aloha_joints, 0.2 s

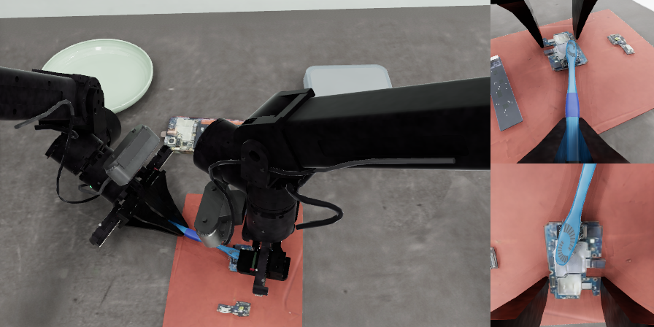R joints 50 113 80 -55 2 -26, 245 -35 15, -1 0 -100, 96 -27 -1, 42. L joints -13 128 86 -70 55 122, 299 87 21, -43 -73 -52, -85 52 -3, 10. Camera -75 21 612, 63 -5 -78, -7 -100 0
[-0.223, 2.238, 1.508, -1.222, 0.958, 2.131, 0.11, 0.872, 1.974, 1.395, -0.965, 0.037, -0.448, 0.48]

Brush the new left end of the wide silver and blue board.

[-0.227, 2.204, 1.456, -1.189, 0.944, 2.122, 0.00, 0.872, 1.974, 1.395, -0.965, 0.037, -0.448, 0.42]
